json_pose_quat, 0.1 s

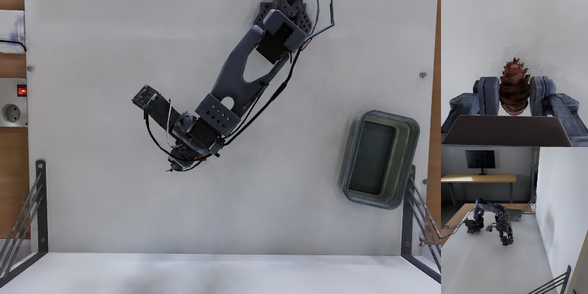R 213 -169 44, 16 -16 -97, -76 61 -23, 33. Camera 173 -120 618, 7 1 -100, -1 100 1
{"arm": {"position": [0.213, -0.169, 0.044], "rotation": [0.037, -0.428, 0.896, -0.108], "gripper": 0.033}}

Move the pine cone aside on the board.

{"arm": {"position": [0.207, -0.174, 0.030], "rotation": [0.036, -0.419, 0.901, -0.106], "gripper": 0.013}}
